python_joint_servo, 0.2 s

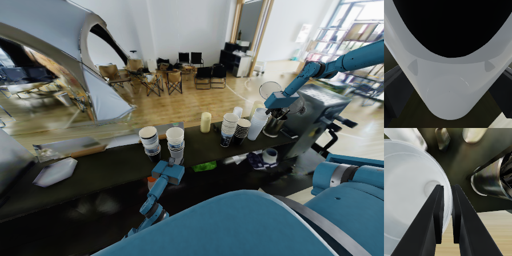R joints 51 37 82 73 -33 37 -12, 473 -731 221, 34 -7 -94, -23 -97 -2, 7. L joints -88 -109 152 -85 49 33 -40, 498 -124 36, 74 -63 -25, -65 -76 1, 62. Torso joints 419. Base. Head -23 40. Camera 54 -24 645, 70 -31 -64, -39 -92 1
right.servo_j([0.895, 0.645, 1.431, 1.278, -0.577, 0.654, -0.212])
right.gripper.move(0.007)
left.servo_j([-1.543, -1.904, 2.644, -1.483, 0.857, 0.569, -0.691])
left.gripper.move(0.062)
torso.move(0.419)
base.move(0.000, 0.000, 0.000)
head.move(-0.400, 0.696)

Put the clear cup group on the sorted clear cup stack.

left.gripper.move(0.060)
base.move(0.000, 0.000, 0.001)
